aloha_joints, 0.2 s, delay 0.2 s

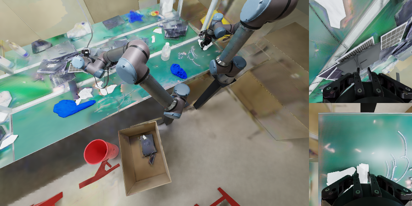R joints 65 -88 137 -139 -90 -24, 393 -303 813, 0 0 -100, 0 100 0, 29. L joints 129 -48 81 -148 -127 83, 632 753 910, 65 -25 -72, 65 66 36, 30. Camera -263 629 1728, 34 -17 -93, -46 -89 0
[2.253, -0.843, 1.409, -2.587, -2.208, 1.452, 0.35, 1.139, -1.529, 2.396, -2.430, -1.571, -0.418, 0.34]

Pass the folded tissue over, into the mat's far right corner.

[2.373, -0.666, 1.453, -3.023, -2.497, 2.038, 0.34, 1.139, -1.529, 2.396, -2.430, -1.571, -0.418, 0.00]
